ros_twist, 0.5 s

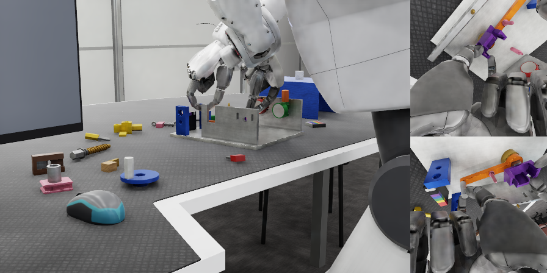R 453 13 69, 0 -1 -100, -72 -69 0, 8, tips -47 -88 192, -45 -103 192, -28 -79 94, -8 -80 88, 11 -86 81. L 330 -16 71, 48 9 -87, 22 -98 1, 14, tips -46 87 187, -46 113 190, -26 85 90, -5 87 85, 13 92 75. Camera -397 926 251, 67 -72 -20, -73 -68 0

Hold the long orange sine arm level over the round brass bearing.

right_twist: {linear: {x: 0.000, y: 0.000, z: 0.000}, angular: {x: 0.00, y: 0.00, z: 0.00}}
right_gripper: {position: 0.000}
right_thumb: {thumb_x: 0.000, thumb_y: 0.000, thumb_z: 0.000}
right_index: {index_x: 0.000, index_y: 0.000, index_z: 0.000}
right_middle: {middle_x: 0.000, middle_y: 0.000, middle_z: 0.000}
right_ring: {ring_x: 0.000, ring_y: 0.000, ring_z: 0.000}
right_little: {little_x: 0.000, little_y: 0.000, little_z: 0.000}
left_twist: {linear: {x: 0.000, y: -0.001, z: -0.010}, angular: {x: 0.00, y: 0.00, z: 0.00}}
left_gripper: {position: 0.000}
left_thumb: {thumb_x: 0.000, thumb_y: 0.000, thumb_z: 0.000}
left_index: {index_x: 0.000, index_y: 0.000, index_z: 0.000}
left_middle: {middle_x: 0.000, middle_y: 0.000, middle_z: 0.000}
left_ring: {ring_x: 0.000, ring_y: 0.000, ring_z: 0.000}
left_little: {little_x: 0.000, little_y: 0.000, little_z: 0.000}
